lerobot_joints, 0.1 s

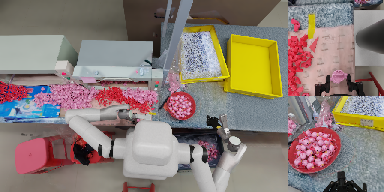R joints -54 24 55 -119 26 23 57, 257 -426 171, 75 32 -57, 39 -92 -1, 0. L joints -68 58 103 -132 -43 59 -15, 223 106 46, 4 -26 -96, -100 -3 -3, 37. Camera 21 40 1277, 32 2 -95, 6 -100 1
{"right_j1.pos": -54.3, "right_j2.pos": 23.9, "right_j3.pos": 55.3, "right_j4.pos": -118.9, "right_j5.pos": 25.9, "right_j6.pos": 23.3, "right_j7.pos": 57.1, "right_grip.pos": 0, "left_j1.pos": -68.0, "left_j2.pos": 57.6, "left_j3.pos": 103.0, "left_j4.pos": -131.8, "left_j5.pos": -42.8, "left_j6.pos": 59.0, "left_j7.pos": -15.3, "left_grip.pos": 53}

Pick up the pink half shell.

{"right_j1.pos": -54.3, "right_j2.pos": 23.9, "right_j3.pos": 55.3, "right_j4.pos": -118.9, "right_j5.pos": 25.9, "right_j6.pos": 23.3, "right_j7.pos": 57.1, "right_grip.pos": 0, "left_j1.pos": -67.9, "left_j2.pos": 57.6, "left_j3.pos": 102.6, "left_j4.pos": -131.7, "left_j5.pos": -42.6, "left_j6.pos": 59.0, "left_j7.pos": -15.4, "left_grip.pos": 23}
